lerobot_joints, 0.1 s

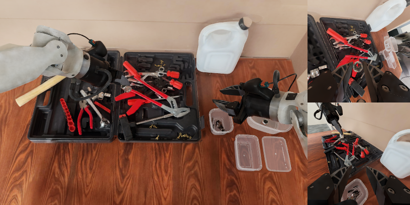R joints -63 -30 62 -89 37 22 53, 489 -203 144, 39 74 -55, 88 -48 -2, 39. L joints -8 -43 26 -85 -131 40 2, 507 95 135, 23 -60 -77, -31 -79 53, 24. Camera 109 -48 788, 47 6 -88, 12 -99 0
{"right_j1.pos": -62.5, "right_j2.pos": -30.4, "right_j3.pos": 61.8, "right_j4.pos": -89.0, "right_j5.pos": 37.4, "right_j6.pos": 22.2, "right_j7.pos": 53.0, "right_grip.pos": 48, "left_j1.pos": -7.8, "left_j2.pos": -43.1, "left_j3.pos": 25.8, "left_j4.pos": -84.8, "left_j5.pos": -131.3, "left_j6.pos": 40.2, "left_j7.pos": 1.8, "left_grip.pos": 30}

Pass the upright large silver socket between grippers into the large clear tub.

{"right_j1.pos": -63.9, "right_j2.pos": -36.1, "right_j3.pos": 60.4, "right_j4.pos": -87.5, "right_j5.pos": 37.3, "right_j6.pos": 10.0, "right_j7.pos": 56.8, "right_grip.pos": 49, "left_j1.pos": -3.8, "left_j2.pos": -44.4, "left_j3.pos": 23.8, "left_j4.pos": -87.8, "left_j5.pos": -139.3, "left_j6.pos": 33.3, "left_j7.pos": 2.3, "left_grip.pos": 0}
